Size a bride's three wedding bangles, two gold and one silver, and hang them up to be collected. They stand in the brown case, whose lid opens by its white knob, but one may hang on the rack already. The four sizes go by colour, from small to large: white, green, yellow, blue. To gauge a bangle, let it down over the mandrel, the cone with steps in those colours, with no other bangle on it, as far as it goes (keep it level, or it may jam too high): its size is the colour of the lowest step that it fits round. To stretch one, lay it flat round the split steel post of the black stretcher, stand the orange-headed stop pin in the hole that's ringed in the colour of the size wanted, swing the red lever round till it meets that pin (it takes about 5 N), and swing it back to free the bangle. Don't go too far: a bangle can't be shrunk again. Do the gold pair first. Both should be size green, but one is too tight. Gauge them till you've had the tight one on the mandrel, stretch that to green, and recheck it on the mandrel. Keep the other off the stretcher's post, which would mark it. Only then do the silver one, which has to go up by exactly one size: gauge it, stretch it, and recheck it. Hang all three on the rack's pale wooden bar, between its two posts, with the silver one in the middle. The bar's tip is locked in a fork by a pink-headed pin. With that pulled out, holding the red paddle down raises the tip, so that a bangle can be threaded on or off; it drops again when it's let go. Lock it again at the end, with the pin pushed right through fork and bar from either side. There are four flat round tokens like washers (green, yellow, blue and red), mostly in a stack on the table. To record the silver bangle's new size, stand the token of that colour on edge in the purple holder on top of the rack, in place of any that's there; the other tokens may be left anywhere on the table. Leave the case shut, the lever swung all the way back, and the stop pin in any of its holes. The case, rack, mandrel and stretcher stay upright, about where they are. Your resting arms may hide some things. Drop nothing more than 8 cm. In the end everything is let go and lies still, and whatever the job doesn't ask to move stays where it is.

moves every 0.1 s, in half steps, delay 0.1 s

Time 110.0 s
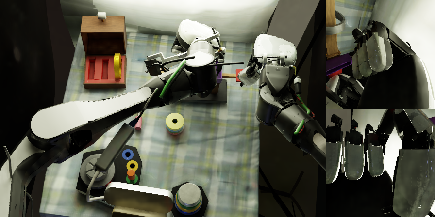C564 R553725383438568538448500415000 L522728386511599491504508600073

L486520497
L487516501
L487514501
L489516500
L489516500
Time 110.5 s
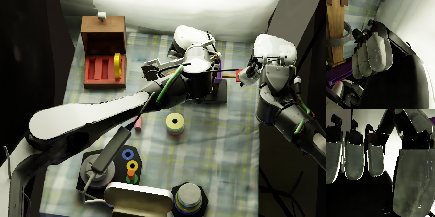C564 R553725383438568538448500415000 L520732385511599492502508600073

L490512501
L493508501
L496502501
hold
hold
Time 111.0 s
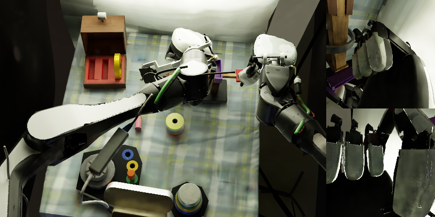C564 R553725383438568538448500415000 L519734385511599492502508600073

L499500501500500500476
L499500501500500500476
L499500501500500500484
L499500501500500500493
L500500500500500500493
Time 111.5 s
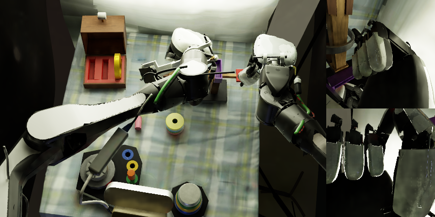C564 R553725383438568538448500415000 L519734385511599492503508600062

L500500500500500500493
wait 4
R497508500 L500494500
R496514499500500503500 L500486503
R494514497 L500484503
R497512497 L501482504
R499512499 L500480503
R499514499 L500476500
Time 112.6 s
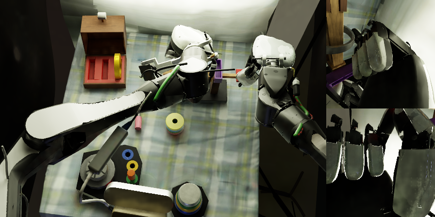C564 R552726383436566539448500415000 L518731386510599491503508600062

R499518499 L500472500
R499520499 L503470500
R496520499 L506470500
R497520497 L508470500
R497518497 L508472500
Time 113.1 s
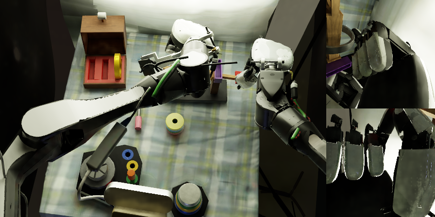C564 R552729383436566539447500415000 L519726386510599491503508600062

R499516499 L508472500
R499514499 L508476500
R499512499 L511478497
R497512497 L492480497
R497510497 L472482500
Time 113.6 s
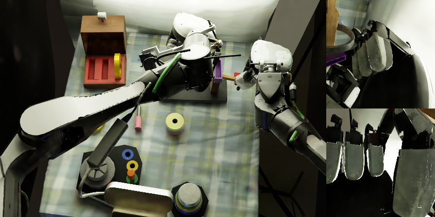C564 R552731384436566540447501415000 L519720386510599492503508600062

R496510496 L456482501
R496510496 L448482504
R496510496 L446482506
R496510496 L451482504
R496508496 L467488501
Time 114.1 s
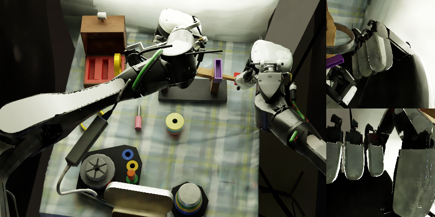C564 R552731384436566540447501415000 L510717386510599492503508600062

R496508496 L470490501
R496508496 L472490500
R496508496 L473488501
R496508496 L480490503
R496508496 L484492501
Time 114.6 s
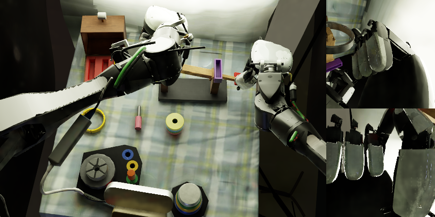C564 R552731384436566540447501415000 L504715386510599492503508600062

R496508496 L486492500
R496508496 L486492500
R496508496 L484492501
R496508496 L484492501
R496508496 L486492500
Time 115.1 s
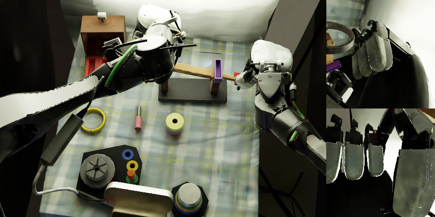C564 R552731384436566540447501415000 L500714386510599492503508600062

R496508496 L492494500
R496508496 L497496500
R496508496
R496508496
R496508496
R496508496
R496508496
R496508496
R496508496
R496508496
R496508496
R496508496
R496508496
R496498496 L508508472503504489490
R496486496 L517514443503508477490
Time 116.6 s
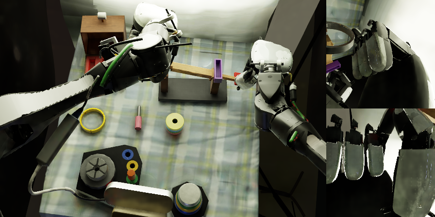C564 R552731384437566540447501415000 L499713386513599492503507600062

R499480496500498500500 L514520432500512477490
R501466499 L511520429499510476490
R503456500 L515516425500512475490
R504450504 L513514425499514476490
R507464504 L506514426499512476490
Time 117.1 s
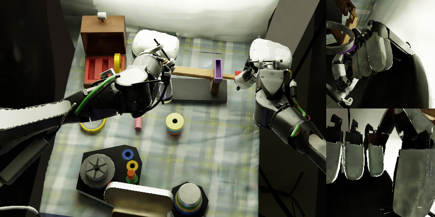C564 R552728382437568537449499414000 L505716370534594491511505599062

R507480504 L504514428499510476490
R508488503 L504514431499510479490
R508490503 L506514429497512477490
R507490501 L506512426496512476490
R508490503 L503512426496512479490
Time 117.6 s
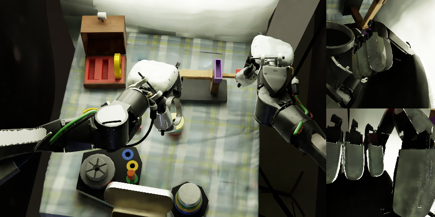C564 R552726383436567537449500414000 L509717353554583487520502598062

R506492503 L503510426497512480490
R501494501 L503508424496512479490
R500498500 L503508421496512479490
L501508422493514479490
L503506421493514479490
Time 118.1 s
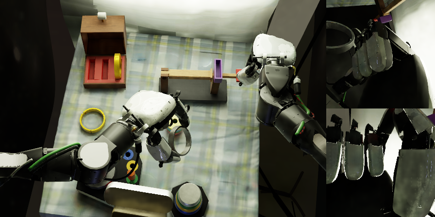C564 R552724383436567539448500414000 L512718336570568479530499595062

L500506429493512482490
L500506435491514483490
L500506443491512483490
L499508453492510486490
L499510465493508490490
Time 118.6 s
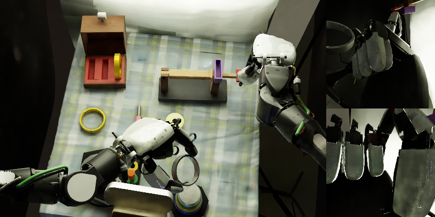C564 R552724383437567538448500414000 L514717320579552467540498592062

L497518477497506494490
L497524486497504497490
L496524490
L499520493499500499490
L501518493497502497490
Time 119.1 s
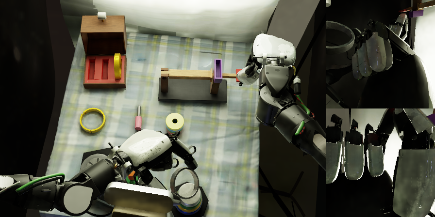C564 R552724383437567538448500414000 L514720315580547462544499590062

L501520493
L501520493497502497490
L501514493
L499512496
L501506499
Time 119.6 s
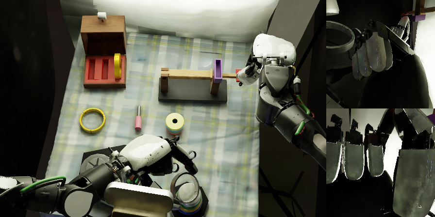C564 R552724383437567538448500414000 L514723314580544460545499589062

hold
hold
hold
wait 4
L499510501500500500507
L497520503
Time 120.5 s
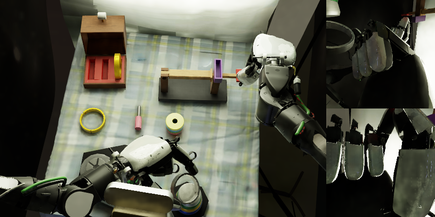C564 R552724383437567539448500414000 L514724314580544460545499589062

L493524504503500506500
L490526504506500511500
L490524504511502525500
L490522501514502537500
L494516494514502537500
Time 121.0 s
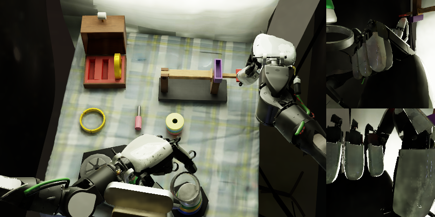C564 R552724383437567539448500414000 L513727316576554464544497590062

L503506489513502533500
L510498487513502530500
L511496486513504530500
L511498486506504517500
L511500486
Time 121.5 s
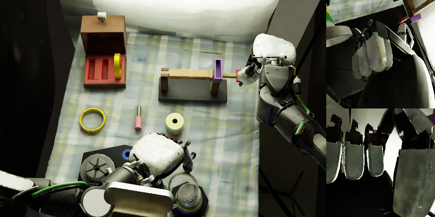C564 R552724383437567539448500414000 L512729316556578474545498590062

L506502492
L501502496
hold
L499500499
L503492497499500499500
L506484497497500494500
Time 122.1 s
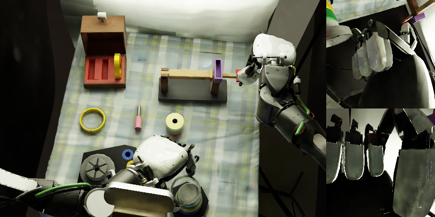C564 R552724383437567539448500414000 L513729315555579472545499589061

L510488496494500489500
L513492496494500486500
L508498497496500487500
L508502497493500487500
L504502501496498493500
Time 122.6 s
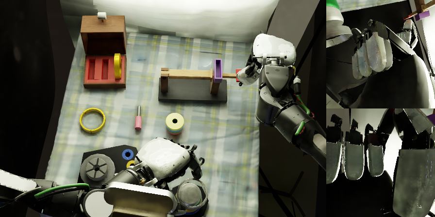C564 R552724383437567539448500414000 L517727312563570468546500589061

L499502504
hold
hold
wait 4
L496504504501500510500
L493506504504500521500
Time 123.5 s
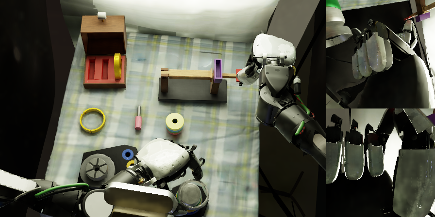C564 R552724383437567539448500414000 L516728312563570467545501589061

L499500504503500514500
L508496497500502506500
L506500497
L506500497
L503504500
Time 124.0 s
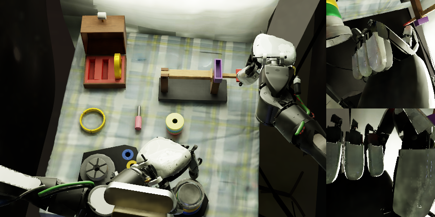C564 R552724383437567539448500414000 L515729313556577468545504589061

L501506499
L501510499
L501510496
L500516497
L501522499
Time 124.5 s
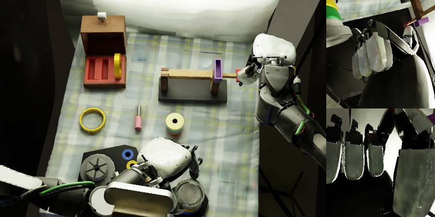C564 R552724383437567539448500414000 L515730313556577469545503589061

L501526499
L503524497
L501520499
L501512499
L501512499
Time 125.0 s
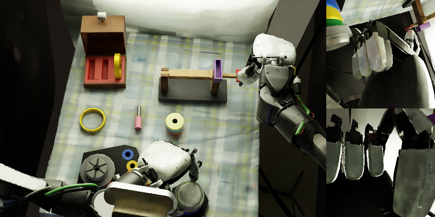C564 R552724383437567539448500414000 L515735314556577469545504589061

L503512497
L500516497
L500516497
L501510499
L501504499
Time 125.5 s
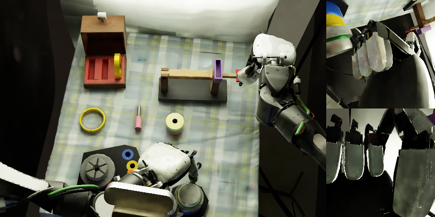C564 R552724383437567539448500414000 L515738313556577469545503589061

hold
hold
L501502499500500500522
L501502499500500500522
L501500499500500500514
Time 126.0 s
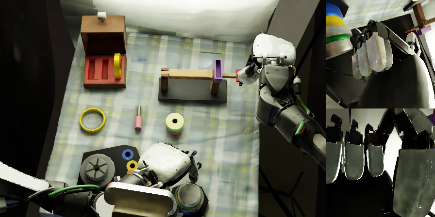C564 R552724383437567539448500414000 L516738313556577469545503589065

L501500499500500500509
L500500500500500500507
L500500500500500500505
L500500500500500500505
hold
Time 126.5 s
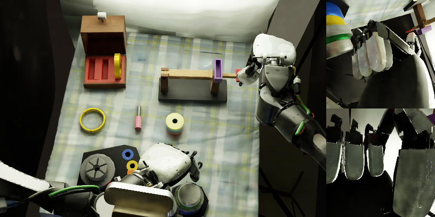C564 R552724383437567539448500414000 L516738313556577469545503589073

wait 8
L503500497504500499500
L507498493507502496500
L506500492
L501502493
hold
hold
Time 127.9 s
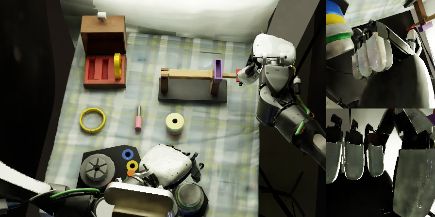C564 R552724383437567539448500414000 L516738313557577471546500589073

L499498499500500500476
L499498499500500500476
L500500500500500500484
L500500500500500500493
L499500501500498500493
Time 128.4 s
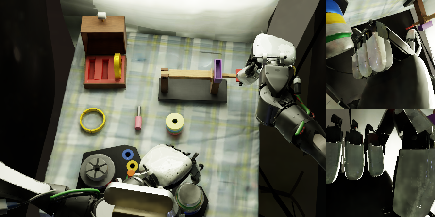C564 R552724383437567539448500414000 L517738313557577471546499589062

L499500501501498501493
hold
hold
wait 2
L500474500
L500448500
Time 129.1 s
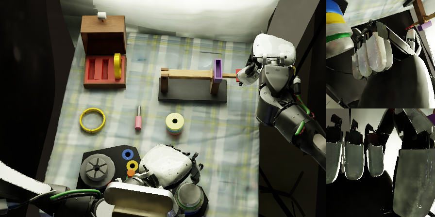C564 R552724383437567539448500414000 L516737313557577472545500589062

L480434506501494496490
L460436514500486494490
L436462524501480496490
L424484531503476497490
L418498528503476503490
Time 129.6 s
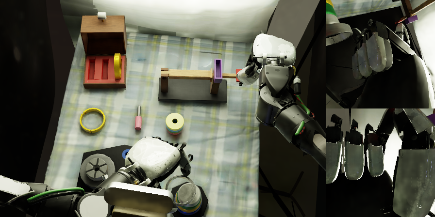C564 R552724383437567539448500414000 L510726314562575476538499593062

L417502527501478504490
L419500527501480501490
L418502528503480503490
L417502530503478506490
L418502528503478506490
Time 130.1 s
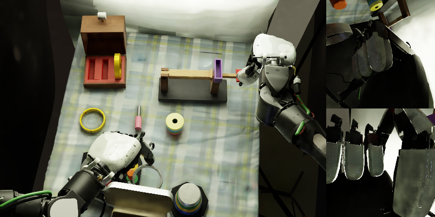C564 R552724383437567539448500414000 L492726320564575487521499598062

L421500528501480504490
L419502527501480504490
L424502526503480506490
L434502521503484506490
L448500518501486504490
